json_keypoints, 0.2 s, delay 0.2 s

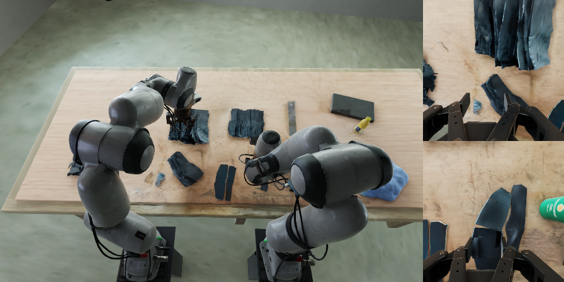R 361 -222 70, 11 -1 -99, -11 -99 -1, 50. L 513 178 191, -14 21 -97, -1 -98 -21, 64. Camera -174 -15 1178, 53 2 -85, 2 -100 -1
{"right": {"points": [348.1, -220.8, 188.8, 365.0, -186.9, 69.7, 357.3, -256.4, 69.4]}, "left": {"points": [530.3, 153.1, 307.5, 512.6, 137.4, 182.7, 513.8, 219.2, 200.2]}}

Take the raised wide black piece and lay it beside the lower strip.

{"right": {"points": [351.1, -223.7, 157.6, 354.2, -208.7, 37.7, 351.1, -238.4, 37.6]}, "left": {"points": [518.7, 212.4, 298.7, 505.5, 216.7, 176.9, 505.7, 265.6, 189.0]}}
